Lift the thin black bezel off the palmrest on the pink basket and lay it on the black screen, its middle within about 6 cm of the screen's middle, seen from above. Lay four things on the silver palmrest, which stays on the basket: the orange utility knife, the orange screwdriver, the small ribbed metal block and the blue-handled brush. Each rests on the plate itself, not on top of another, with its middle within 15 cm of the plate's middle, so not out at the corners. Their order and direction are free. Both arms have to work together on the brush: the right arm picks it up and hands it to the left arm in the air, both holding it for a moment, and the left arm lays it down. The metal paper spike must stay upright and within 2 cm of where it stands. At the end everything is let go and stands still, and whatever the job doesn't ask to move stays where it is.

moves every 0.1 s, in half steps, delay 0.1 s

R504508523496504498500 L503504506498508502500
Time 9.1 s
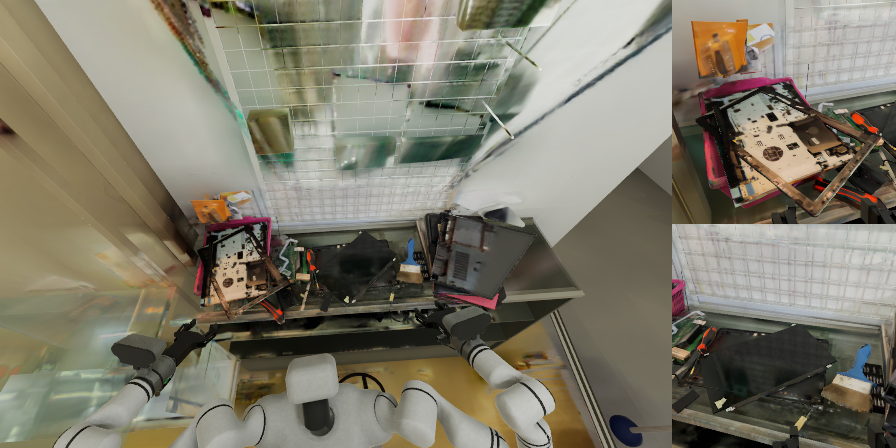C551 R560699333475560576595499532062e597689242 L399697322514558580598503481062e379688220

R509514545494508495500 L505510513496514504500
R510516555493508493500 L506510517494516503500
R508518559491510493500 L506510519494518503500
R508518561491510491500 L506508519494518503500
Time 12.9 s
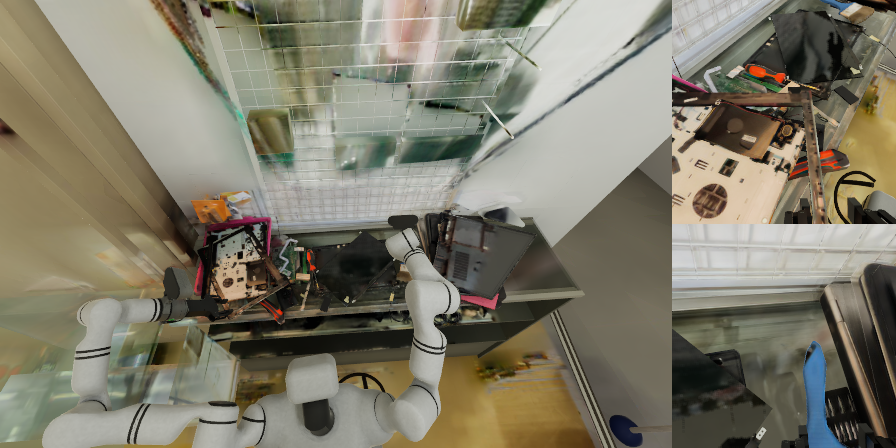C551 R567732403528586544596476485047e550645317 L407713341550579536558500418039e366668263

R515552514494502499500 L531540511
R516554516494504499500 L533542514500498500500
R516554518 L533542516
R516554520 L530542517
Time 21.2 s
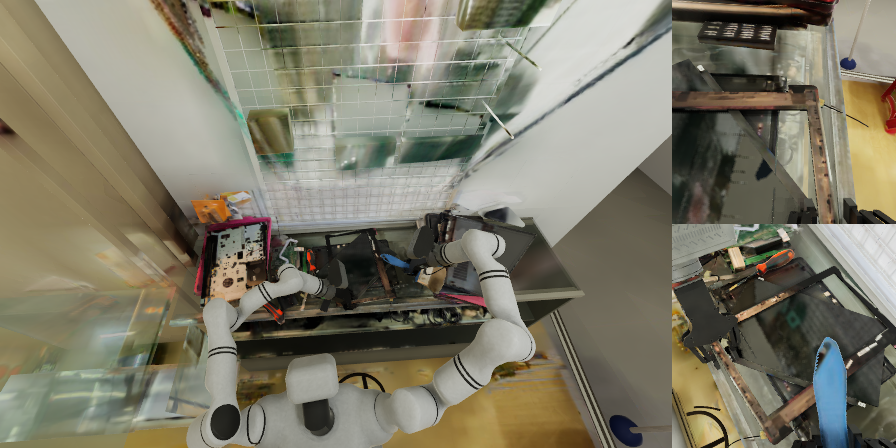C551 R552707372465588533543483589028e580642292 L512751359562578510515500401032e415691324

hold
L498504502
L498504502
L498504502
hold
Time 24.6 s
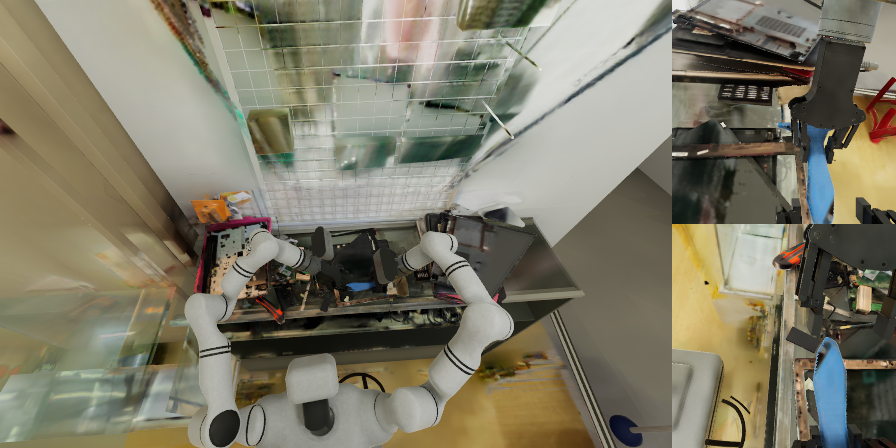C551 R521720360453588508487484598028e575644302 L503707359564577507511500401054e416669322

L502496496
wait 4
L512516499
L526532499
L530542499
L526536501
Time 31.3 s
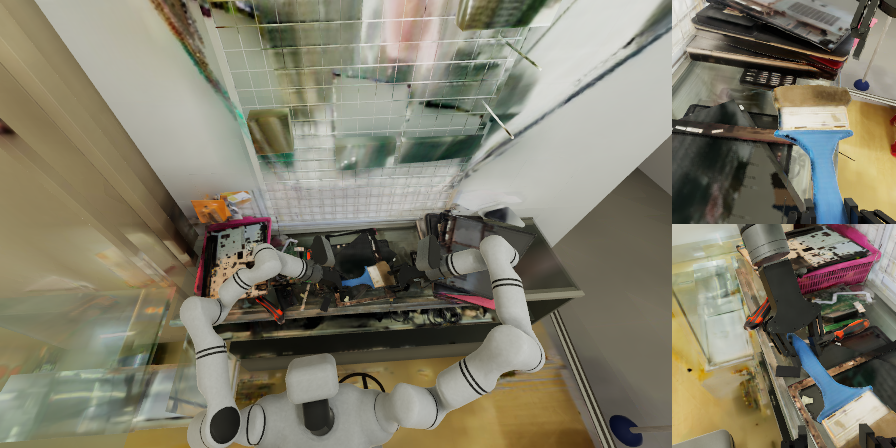C551 R535699354434573517525500597048e583643288 L502716361562576517528499404032e409675321

L427490522504476500490
L427492522504476500490
L425496520502478500490
L425498520502478500490
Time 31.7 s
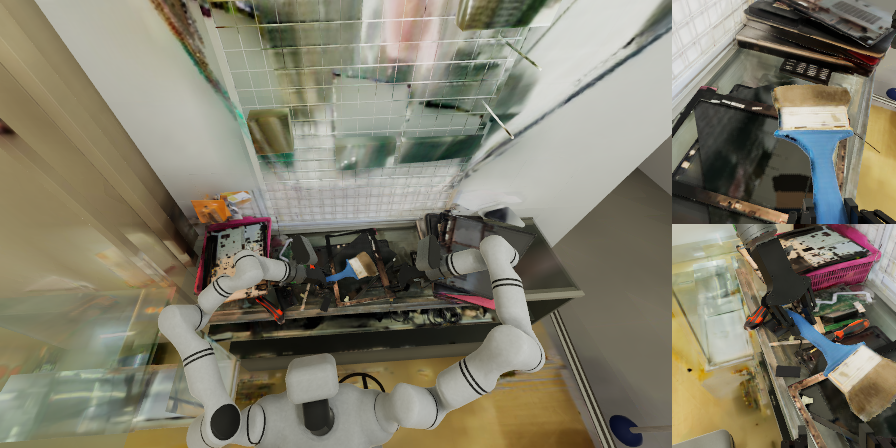C551 R535699354434573517525500597048e583643288 L486714365558576529545500411032e396674315

L425502520502476500490
L427502520502476500490
L428502518502476500490
L428502518502478500490
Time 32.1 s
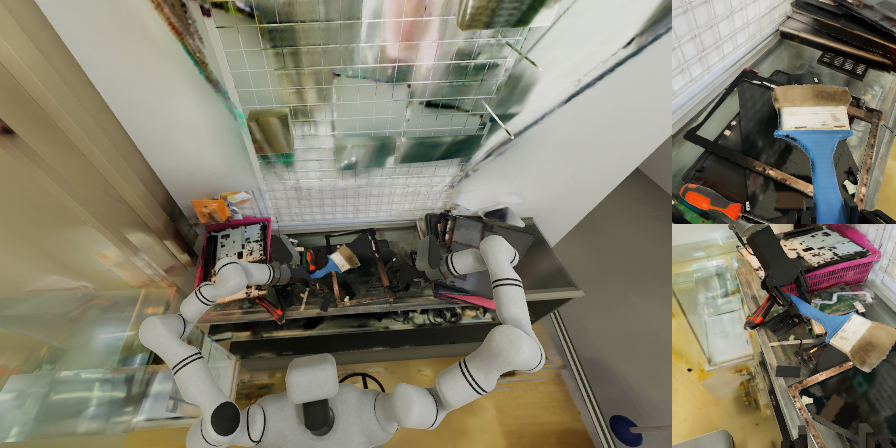C551 R535699354434573517525500597048e583643288 L474715368554576538558500418032e389674310

L426502518502478502490
L425504520502476502490
L428502518502476500490
L426502516502476500490
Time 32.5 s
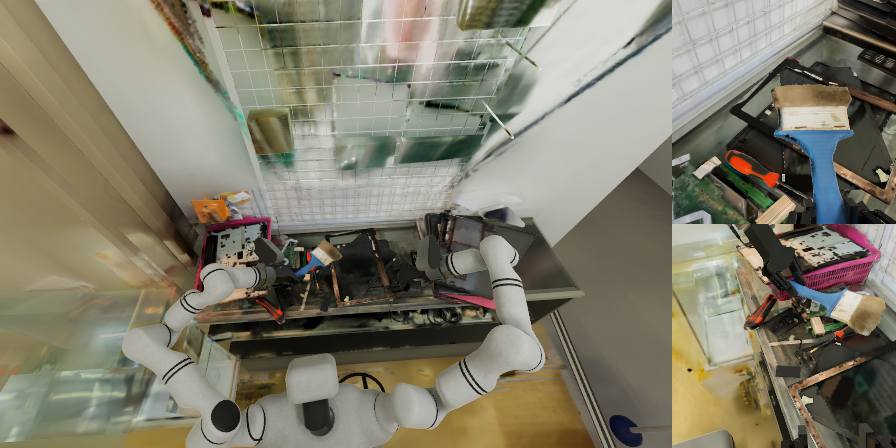C551 R535699354434573517525500597048e583643288 L460715371547575546570500429032e382674304

L426502518502478502490
L426504518502478502490
L426502516502476500490
L426502516502476500490
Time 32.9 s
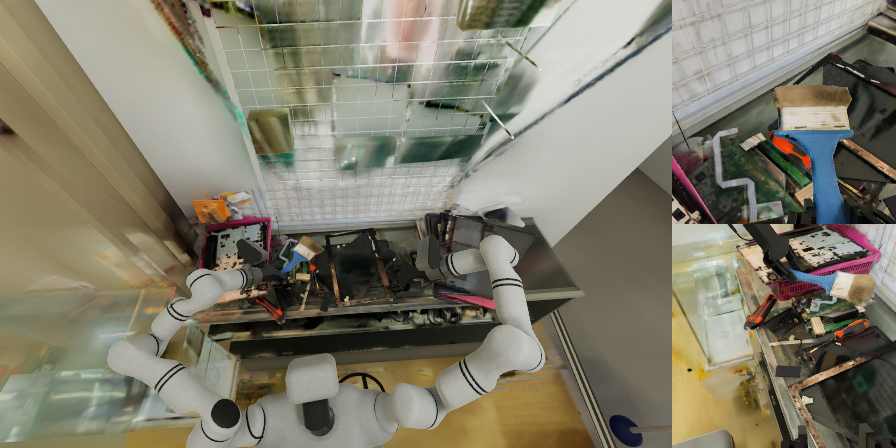C551 R535699354434573517525500597048e583643288 L446716374539575553580500441032e377674298

L426502516502476500490
L428504516500478500490
L428504516500478502490
L426502516502476502490
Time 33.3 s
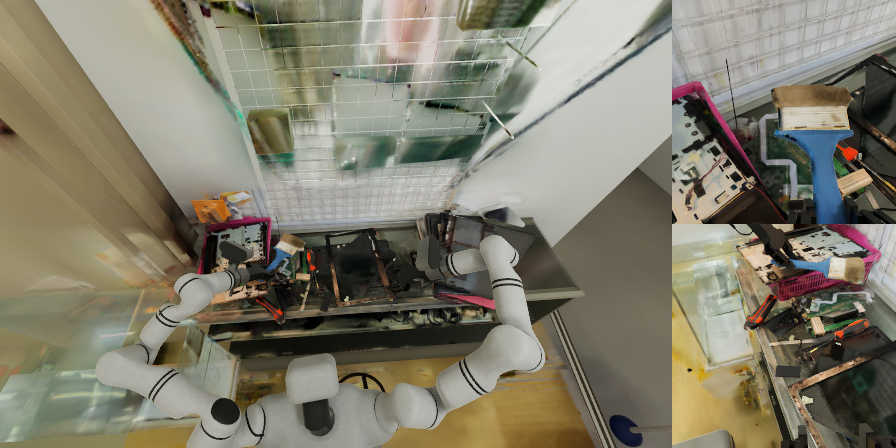C551 R535699354434573517525500597048e583643288 L432717378530575559589500454032e373674292

L426500516502476500490
L426502516502476500490
L426502516502476500490
L428502514502478502490
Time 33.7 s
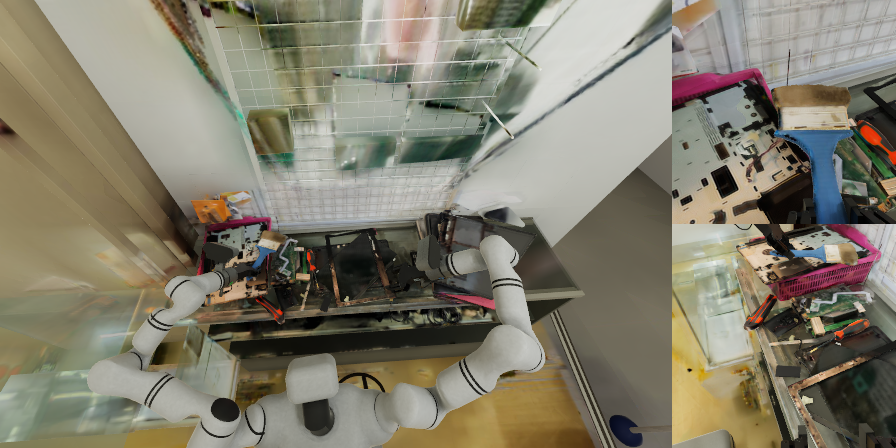C551 R535699354434573517525500597048e583643288 L418718381520575563595500470032e371674288

L428502518500476502490
L427504520500474500490
L429508521502468500490
L435508521502466502490
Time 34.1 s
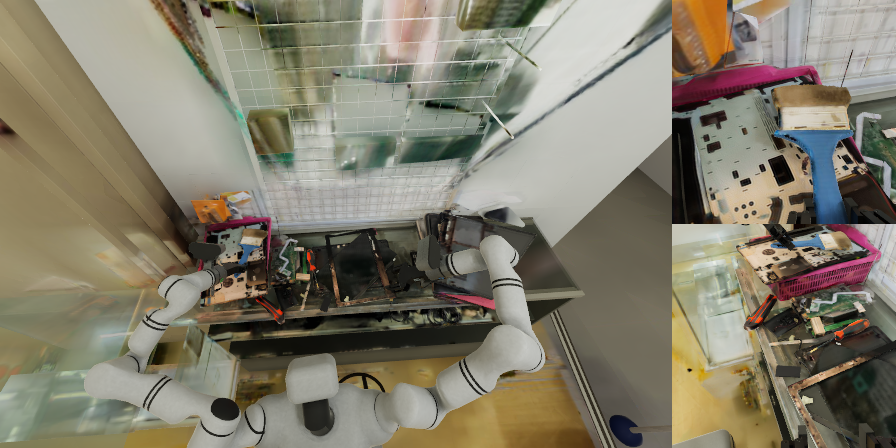C551 R535699354434573517525500597048e583643288 L402719385506574567600499492032e370674286

L462504514500480502490
L472502513502484500490
L466506515502480500490
L466508513500480502490
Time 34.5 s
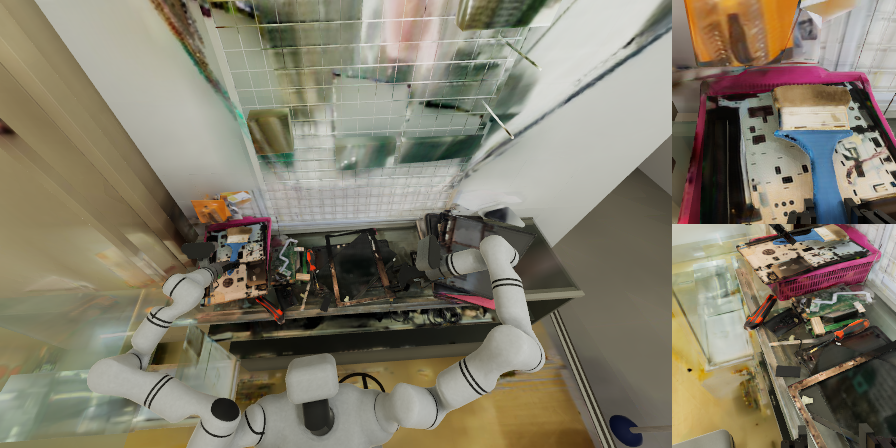C551 R535699354434573517525500597048e583643288 L395721388497574567600499506032e371674288

L475504511500484502490
L487500507500492502490
L494506503
L494512503
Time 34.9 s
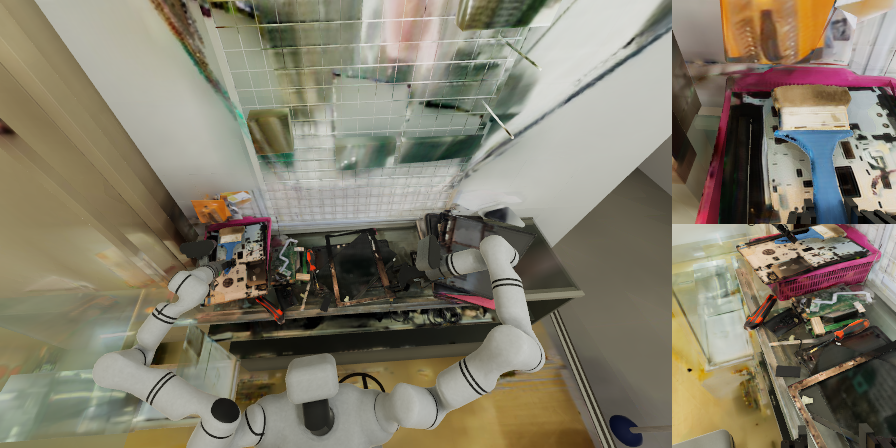C551 R535699354434573517525500597048e583643288 L391722390490574566599500514032e372674290

L492516501500498500490
L492514501
L492514501500496500490
L494512501
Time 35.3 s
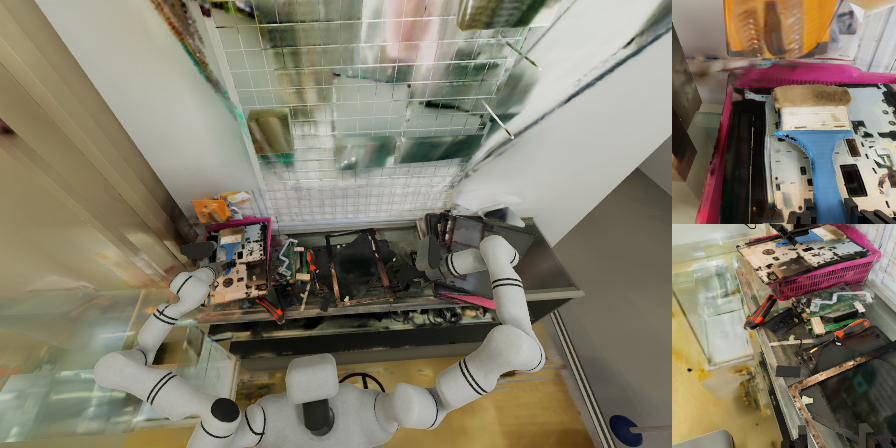C551 R535699354434573517525500597048e583643288 L390724390490574566599500516032e372675290

L496508500500498502517
L496504500500500502517
L498502500500500502514
hold
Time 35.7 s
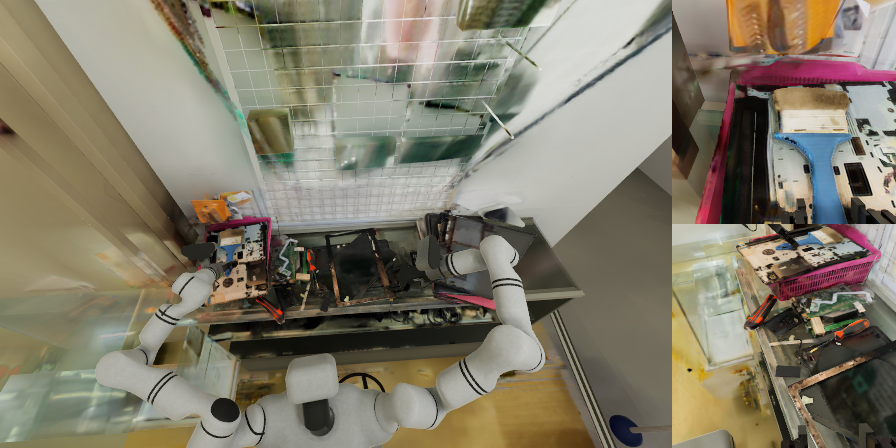C551 R535699354434573517525500597048e583643288 L390726390489574566599500516046e372676291

hold
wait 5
L500476500
L502452500
L510446503502512502500
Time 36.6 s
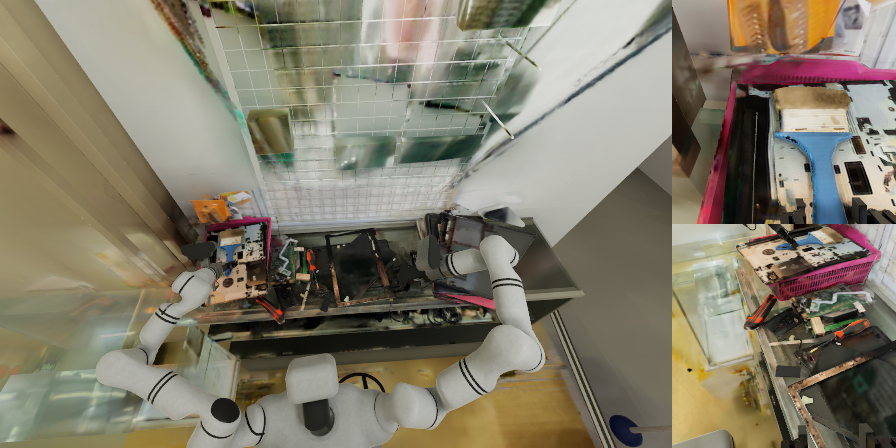C551 R535699354434573517525500597048e583643288 L390724390488575565599501517047e372675291

L518458500499526506500
L523470496499532508500
L526474497499534510500
L532482497497534510495
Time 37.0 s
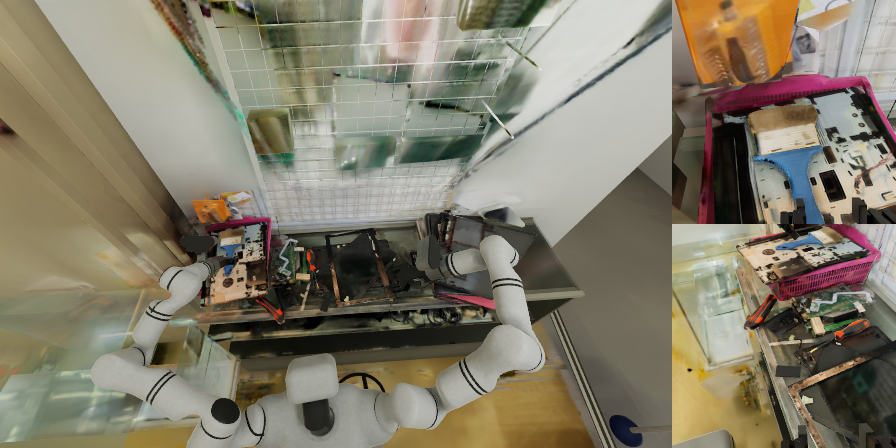C551 R535699354434573517525500597048e583643288 L395716389498575566600507496047e372672291

L539484496497532510495
L549492495497534508500
L555500496497536510500
L557504496497536510500
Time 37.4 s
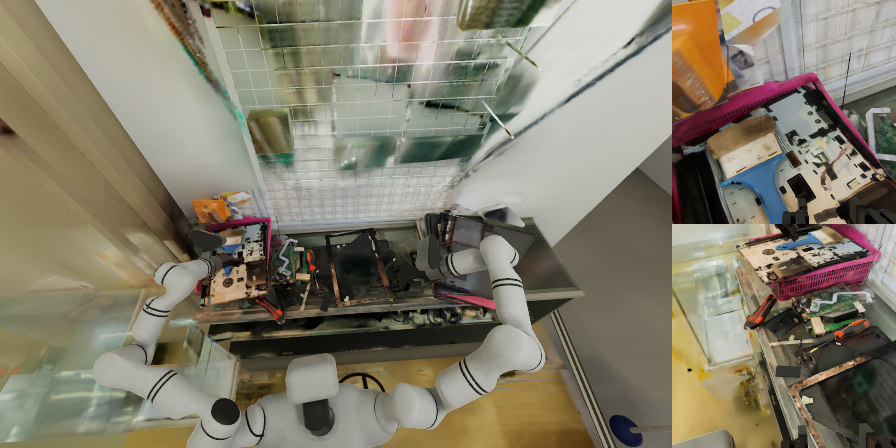C551 R535699354434573517525500597048e583643288 L404714388509577563593516467043e374672293

L557504494497536508500
L555504494497536508500
L557502494497536510500
L559502494497536510500
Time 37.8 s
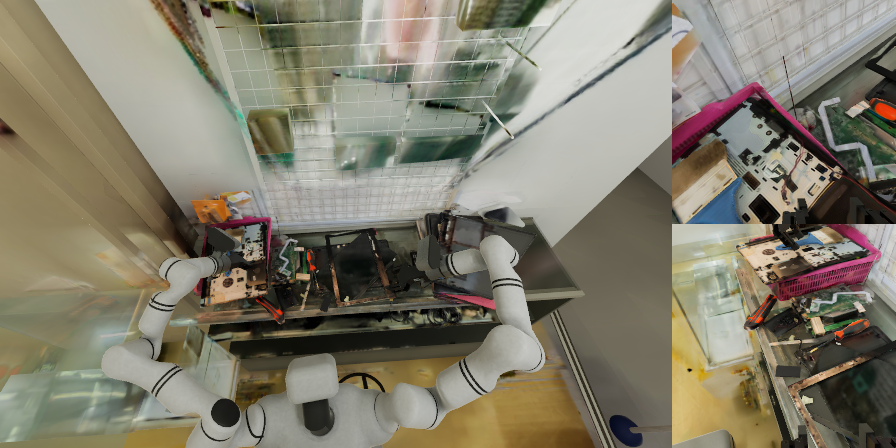C551 R535699354434573517525500597048e583643288 L414715387518579559581522446043e376673297

L559506494495536510500
L557508494495536510500
L557506494497536508500
L557508494497536508500
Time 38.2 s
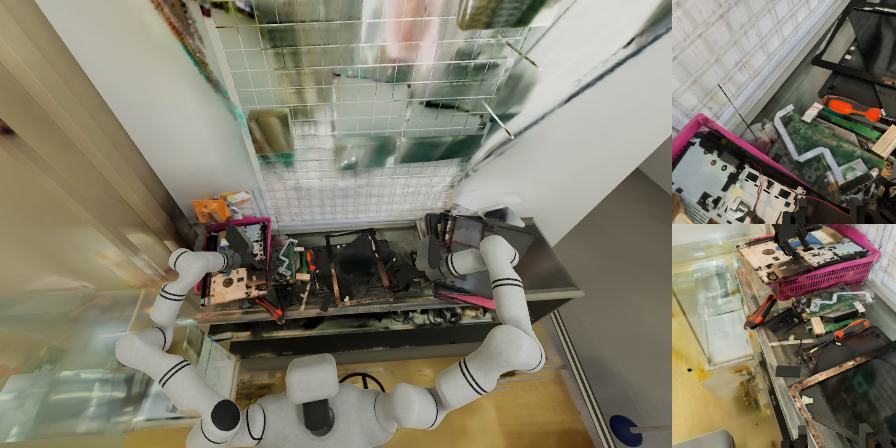C551 R535699354434573517525500597048e583643288 L425717386526582550561526425043e381673303

L557510494495536510500
L555510494495538510500
L555510494497538510500
L553514494495536510500
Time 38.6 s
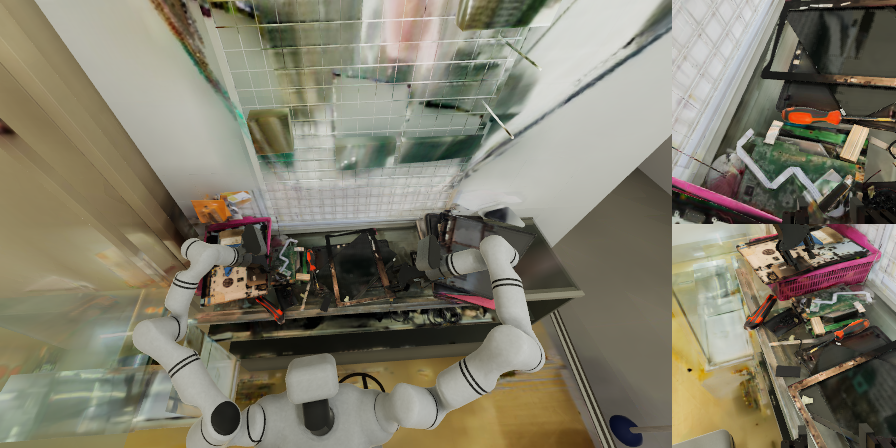C551 R535699354434573517525500597048e583643288 L436719384532586539533529410043e389673310

L551514493495534510500
L533508495498520504500
L528506497498518504500
L526510497497522506500
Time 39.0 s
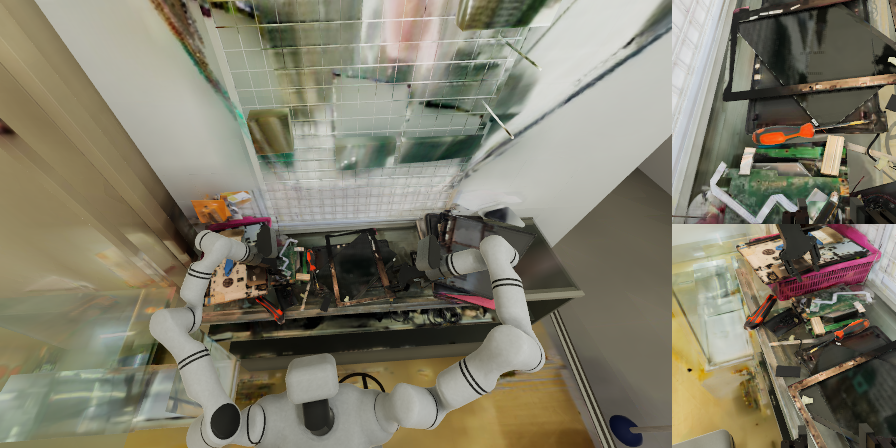C551 R535699354434573517525500597048e583643288 L443721383534589531515528405043e396672315

L532508497497520506500
L520506498500512504500
L516504498500510502500
L512506497500512504500
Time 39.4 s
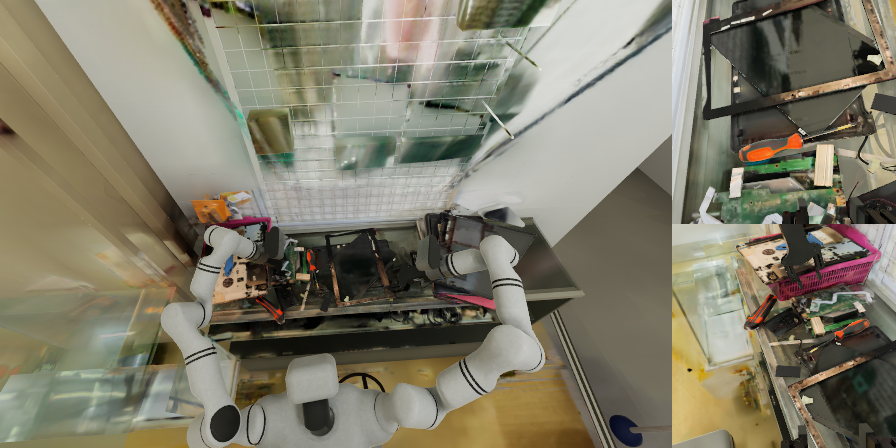C551 R535699354434573517525500597048e583643288 L448723383534590526502527404043e402671318

L514506497498510504500
L516504498498510502500
L514504499500510502500
L512506499500510504500
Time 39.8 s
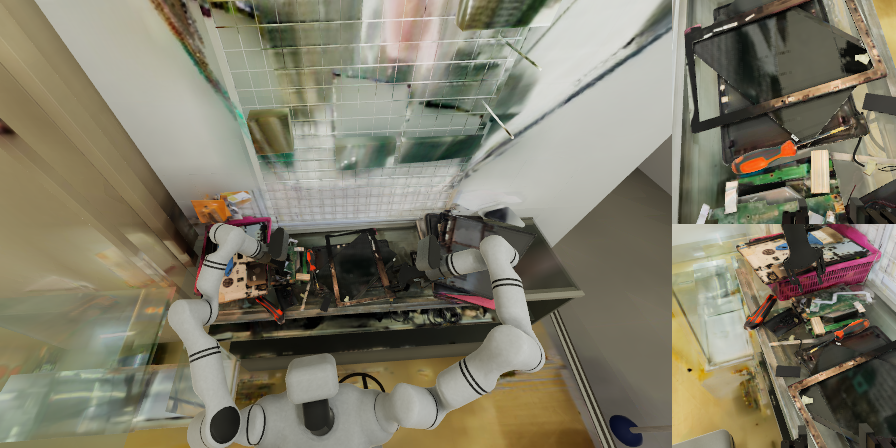C551 R535699354434573517525500597048e583643288 L451724382534591523493527404043e406670319

L510504499498506502500
L506500499
hold
hold
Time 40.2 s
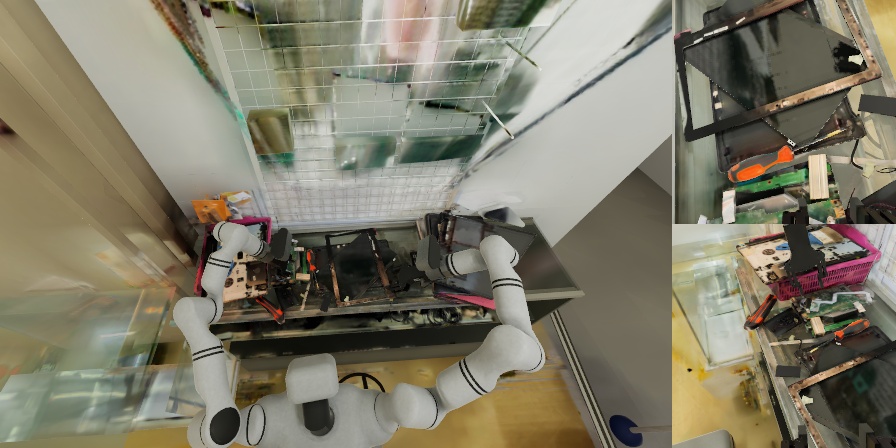C551 R535699354434573517525500597048e583643288 L452725382534592521490526404043e409671320

hold
L508520505
L517542508
L523558508
L523562508500498500500
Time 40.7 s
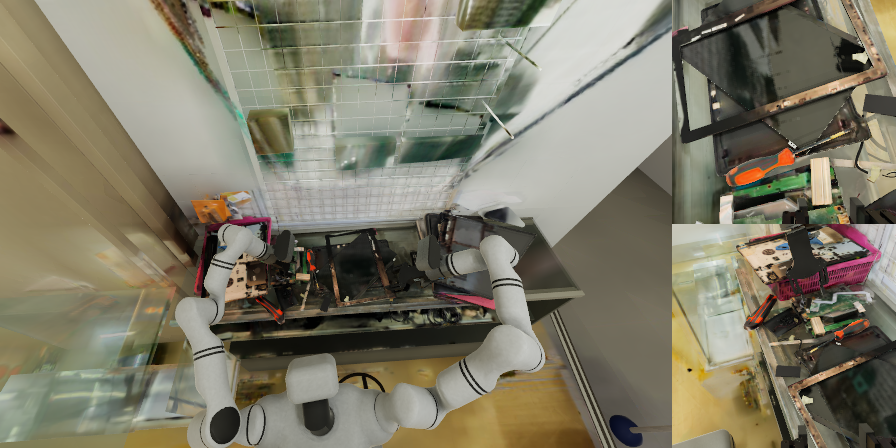C551 R535699354434573517525500597048e583643288 L454731384534592521490526404043e409674321

L523562508
L523562508
L521556506
L520552504
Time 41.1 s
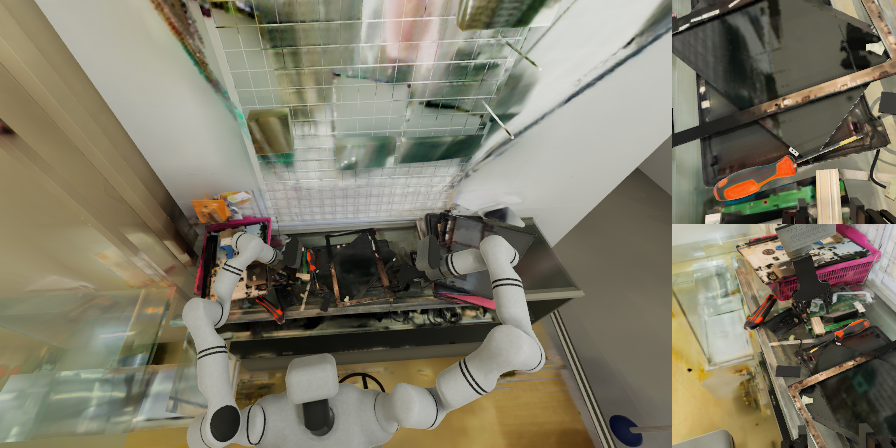C551 R535699354434573517525500597048e583643288 L459743385533592522491526404043e409681322

L514538501
L508528499
L504514500500500500460
L502504500500500500460
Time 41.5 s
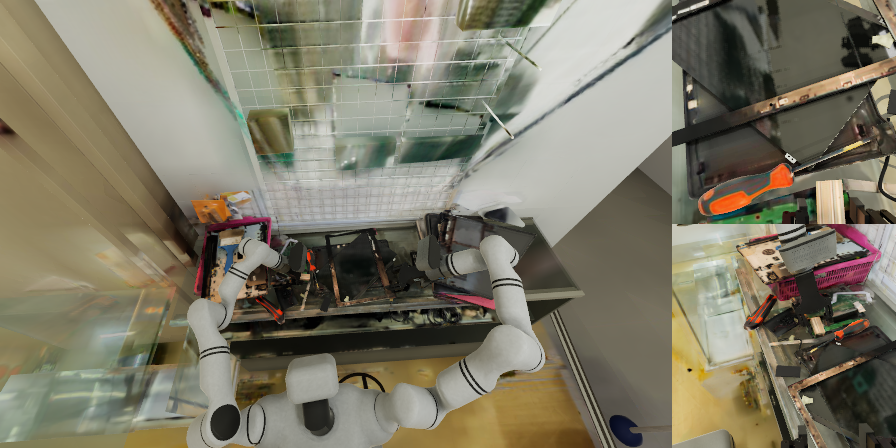C551 R535699354434573517525500597048e583643288 L461749385533592521491526404029e410685323

L500500502500500500472
L500500502502500500475
L502500500502500500475
L500500500500500500475
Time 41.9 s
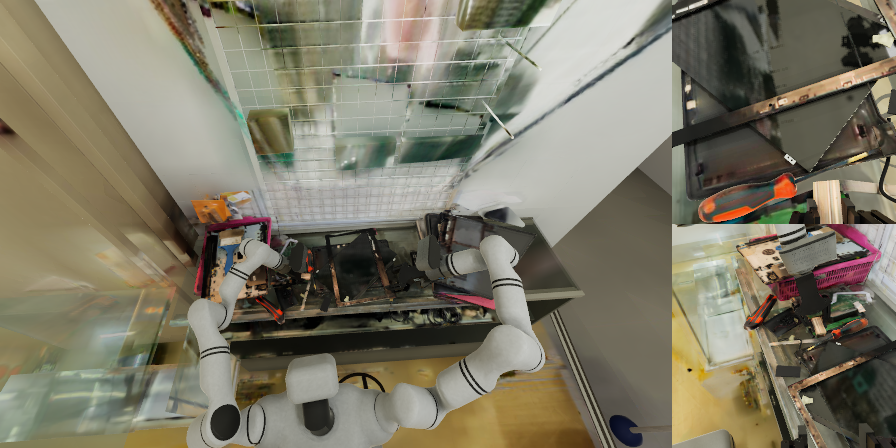C551 R535699354434573517525500597048e583643288 L461749385533592522490526404026e410685323

L494478501500498500490
L494458499500496500490
L492446501500490498490
L486448499500486498490
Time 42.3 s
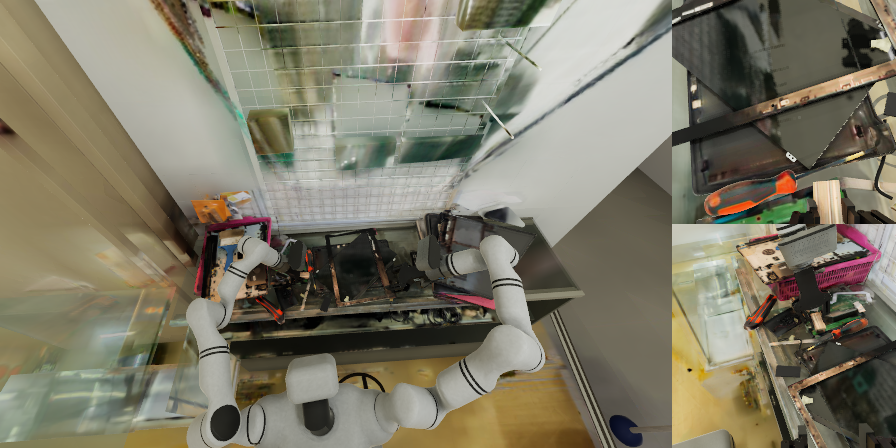C551 R535699354434573517525500597048e583643288 L460743385532592522494525403026e409682322

L490468499502492500490
L498486502
L500496502
hold
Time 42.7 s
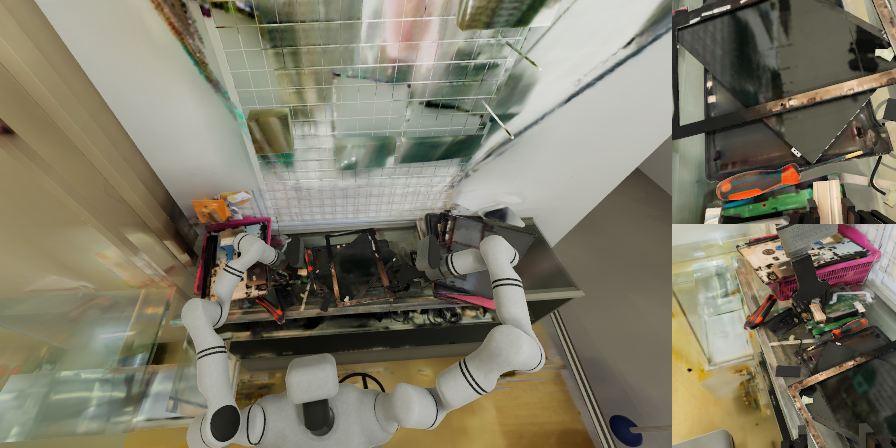C551 R535699354434573517525500597048e583643288 L458739385531592524497526403026e408679322

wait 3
L486472497500492500490
L473450493500482500490
L459422492502472498490
L447408486502468500490
L437418485502468500490
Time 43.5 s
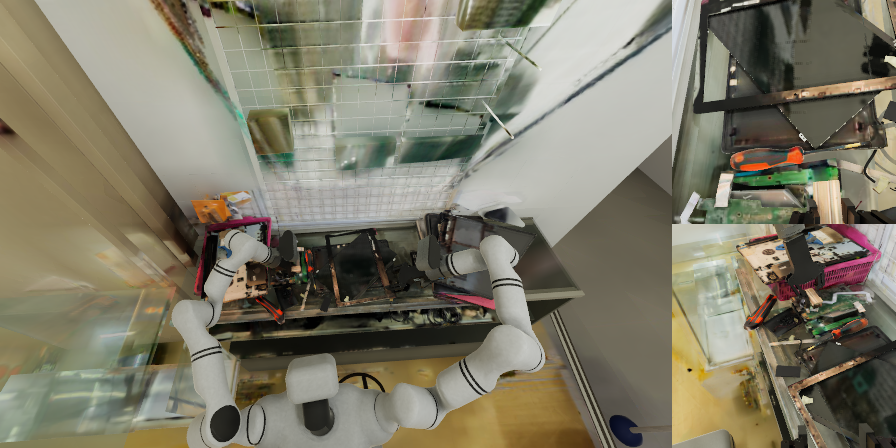C551 R535699354434573517525500597048e583643288 L452728383527592528514525404026e404675320

L435436485502468500490
L431458483502468500490
L433470483502468500490
L432486481500468502490
